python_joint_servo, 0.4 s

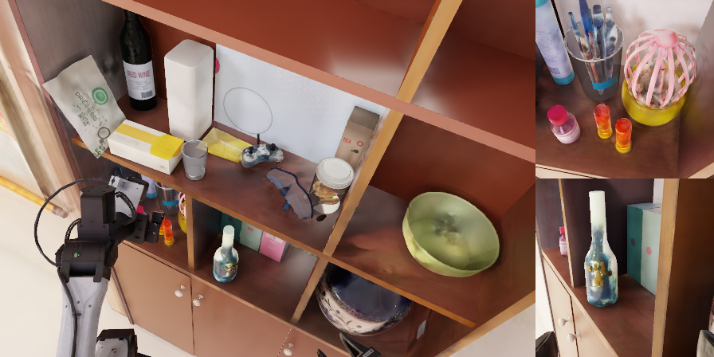R joints 89 72 22 49 40 0, 115 -58 209, 66 75 0, 75 -66 1, 64. L joints 18 48 67 -54 15 10, 250 438 303, 83 0 -56, 1 -100 2, 96. Camera -206 126 1062, 65 6 -76, 24 -96 13
right.servo_j([1.549, 1.259, 0.388, 0.861, 0.692, -0.001])
right.gripper.move(0.064)
left.servo_j([0.317, 0.843, 1.173, -0.949, 0.266, 0.168])
left.gripper.move(0.096)

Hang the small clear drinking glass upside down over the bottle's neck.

right.servo_j([1.549, 1.259, 0.387, 0.861, 0.695, 0.000])
left.servo_j([-0.135, 0.824, 1.449, -1.002, -0.274, -0.040])
left.gripper.move(0.086)
